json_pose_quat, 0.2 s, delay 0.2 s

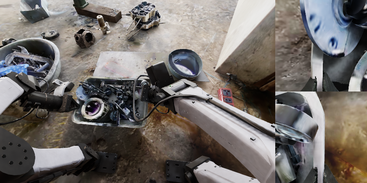R 287 -5 76, 34 35 -87, 2 -93 -37, 7. L 210 314 76, 22 -33 -92, 2 -94 34, 7. Camera 58 -7 557, 46 9 -88, 10 -99 -5
{"right": {"position": [0.287, -0.005, 0.076], "rotation": [0.187, -0.967, 0.025, -0.172], "gripper": 0.007}, "left": {"position": [0.210, 0.314, 0.076], "rotation": [0.171, 0.979, 0.031, 0.105], "gripper": 0.007}}

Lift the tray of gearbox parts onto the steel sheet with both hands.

{"right": {"position": [0.329, -0.008, 0.107], "rotation": [0.196, -0.959, 0.023, -0.203], "gripper": 0.000}, "left": {"position": [0.244, 0.308, 0.097], "rotation": [0.190, 0.975, 0.032, 0.114], "gripper": 0.000}}
